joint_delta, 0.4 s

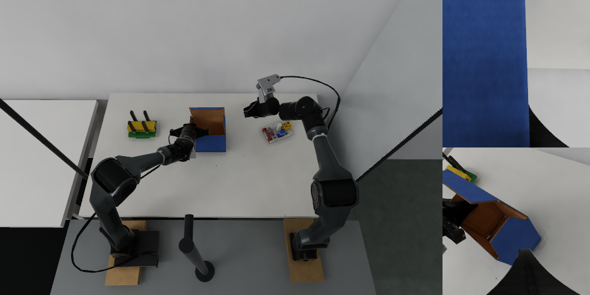R joints 3 97 -84 45 59 -45, 408 -107 249, 36 61 -71, 60 -73 -33, 0. L joints -43 103 -61 83 31 70, 423 104 129, 82 0 -57, -2 100 -4, 2. Camera -160 -27 1014, 48 1 -88, 3 -100 0

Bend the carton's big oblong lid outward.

R526530464500521519500 L497496494541494505498
